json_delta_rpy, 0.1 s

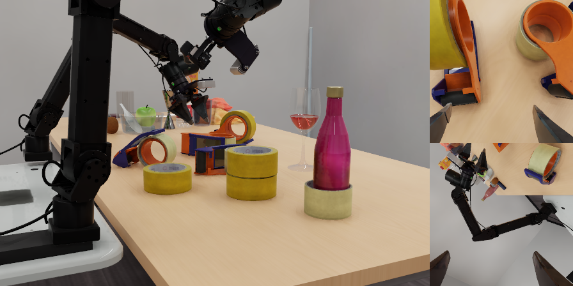R 305 -75 302, -5 93 -37, -70 -30 -65, 87. L 469 330 87, 32 -46 -82, -81 -59 2, 85. Camera -103 -1048 288, 41 89 -18, 91 -42 0

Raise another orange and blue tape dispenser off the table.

{"right": {"grip": 1.00}, "left": {"position": {"x": -6.5, "y": -5.4, "z": 1.0}, "rotation": {"roll": 1.7, "pitch": 1.3, "yaw": -1.2}, "grip": 0.98}}
